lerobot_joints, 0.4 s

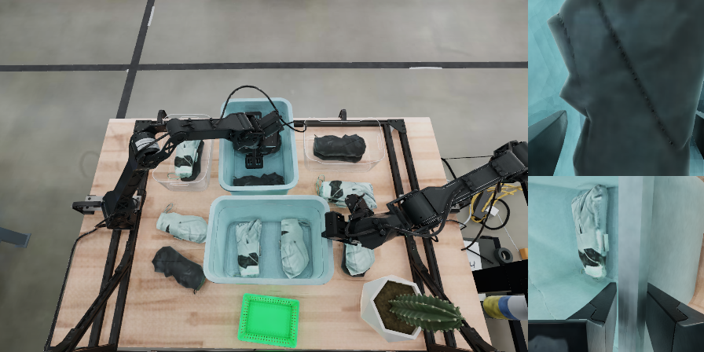R joints 25 70 51 -32 17 109, -88 -149 174, 3 68 -73, -2 -73 -68, 16. L joints 28 131 100 -42 -20 30, 277 46 37, 43 -9 -90, -90 -2 -43, 78. Camera -260 7 934, 41 1 -91, 0 -100 -1
{"right_j1.pos": 24.7, "right_j2.pos": 69.6, "right_j3.pos": 50.6, "right_j4.pos": -32.3, "right_j5.pos": 17.4, "right_j6.pos": 109.4, "right_grip.pos": 20, "left_j1.pos": 27.5, "left_j2.pos": 130.8, "left_j3.pos": 99.6, "left_j4.pos": -42.1, "left_j5.pos": -20.3, "left_j6.pos": 29.6, "left_grip.pos": 97}

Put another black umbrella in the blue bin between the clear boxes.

{"right_j1.pos": 24.7, "right_j2.pos": 69.6, "right_j3.pos": 50.6, "right_j4.pos": -32.3, "right_j5.pos": 17.4, "right_j6.pos": 109.4, "right_grip.pos": 0, "left_j1.pos": 26.8, "left_j2.pos": 129.2, "left_j3.pos": 100.9, "left_j4.pos": -45.7, "left_j5.pos": -20.2, "left_j6.pos": 28.2, "left_grip.pos": 100}
